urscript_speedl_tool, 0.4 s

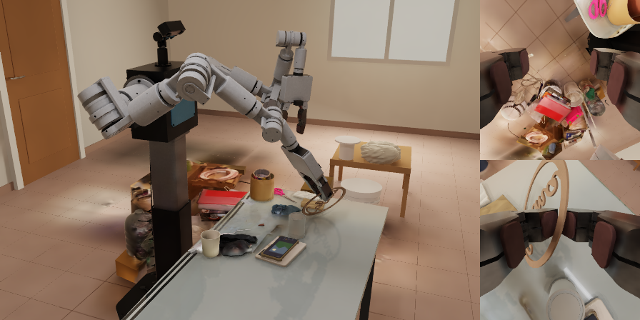R 343 768 1664, 51 82 24, 42 0 -91, 12. L 249 646 2169, -8 100 0, -88 -7 -47, 102. Camera 895, 0 34 94, 100 0 0

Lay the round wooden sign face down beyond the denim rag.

speedl(in_tool([-0.068, 0.089, 0.104, -0.05, 0.01, 0.10]), a=5) # right
rq_move(225) # right
speedl(in_tool([0.000, 0.000, 0.000, 0.00, 0.00, 0.00]), a=5) # left
rq_move(0) # left
